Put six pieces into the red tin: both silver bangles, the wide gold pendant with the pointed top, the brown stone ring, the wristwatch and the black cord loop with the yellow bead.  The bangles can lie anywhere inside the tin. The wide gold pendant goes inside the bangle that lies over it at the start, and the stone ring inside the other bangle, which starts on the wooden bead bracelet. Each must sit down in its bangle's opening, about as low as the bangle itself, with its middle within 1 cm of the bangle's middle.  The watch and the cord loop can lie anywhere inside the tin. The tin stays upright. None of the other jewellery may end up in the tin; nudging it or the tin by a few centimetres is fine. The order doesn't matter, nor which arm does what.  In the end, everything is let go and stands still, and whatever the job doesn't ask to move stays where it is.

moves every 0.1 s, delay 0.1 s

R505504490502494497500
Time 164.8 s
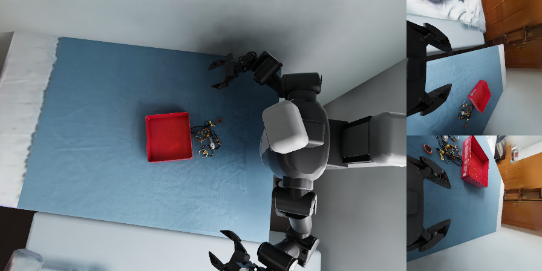C580 R505783378417555489485497599093e623778353 L510756182431560541549498587092e608764181

R510508479504488495500
R513511473505484493492
R513512471505483492493e513485533
R513511471506484492486
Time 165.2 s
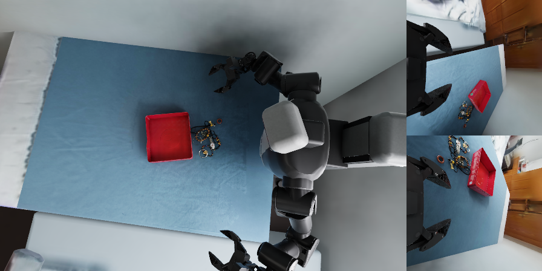C580 R508785370424561479468493595090e626775359 L510756182431560541549498587092e608764181

R514512471506484492489
R515512471505483493485
R515512472505483493490
R514512471506483492486
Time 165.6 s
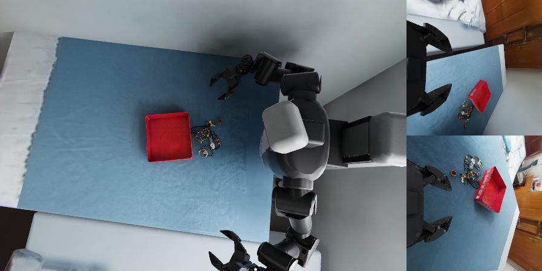C580 R514790357439572467444491582073e627768374 L510756182431560541549498587092e608764181

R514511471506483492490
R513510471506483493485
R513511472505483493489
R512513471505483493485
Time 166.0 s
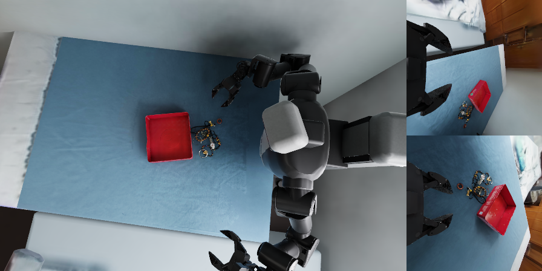C580 R520795345456580460425492566058e621762386 L510756182431560541549498587092e608764181

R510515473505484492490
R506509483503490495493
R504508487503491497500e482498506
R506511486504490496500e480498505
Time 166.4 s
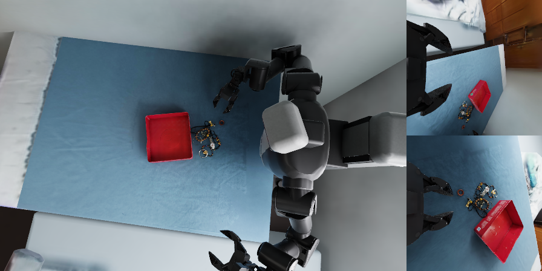C580 R523799338469585458416495553048e613759393 L510756182431560541549498587092e608764181

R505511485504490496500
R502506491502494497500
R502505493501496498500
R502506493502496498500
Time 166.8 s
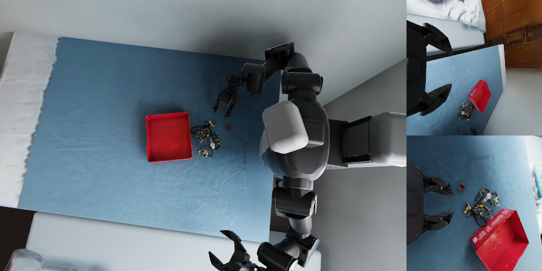C580 R524802333477588458410498544048e606758395 L510756182431560541549498587092e608764181

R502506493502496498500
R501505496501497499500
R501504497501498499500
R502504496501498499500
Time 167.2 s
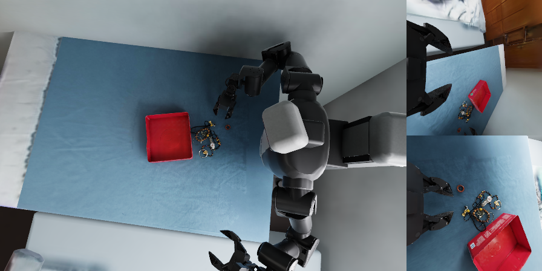C580 R525804331481589458408499539048e603758396 L510756182431560541549498587092e608764181

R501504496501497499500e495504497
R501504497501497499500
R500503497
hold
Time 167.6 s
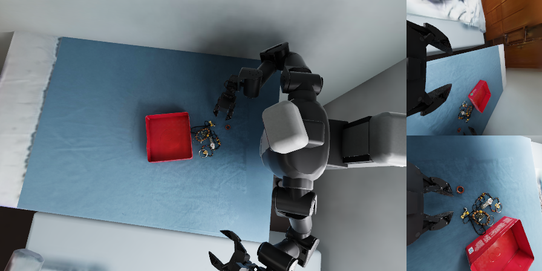C580 R526806329484590459407500536048e601759395 L510756182431560541549498587092e608764181

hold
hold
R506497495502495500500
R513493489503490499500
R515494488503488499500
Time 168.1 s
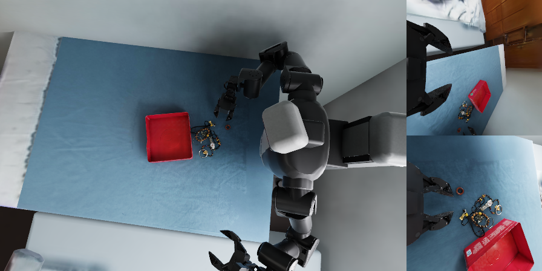C580 R529805327488591459404500529048e599757396 L510756182431560541549498587092e608764181

R512497490503490500500
R511498491502492500500
R508498494501494500500
R506500496501495500500
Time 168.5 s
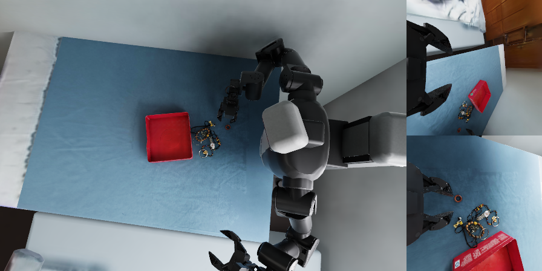C580 R533804323493592461402500518048e595755398 L510756182431560541549498587092e608764181

R506502496502496500500e498502498
R506502496501496500500e499503497
R506502494500496500500
R505502496501497499500
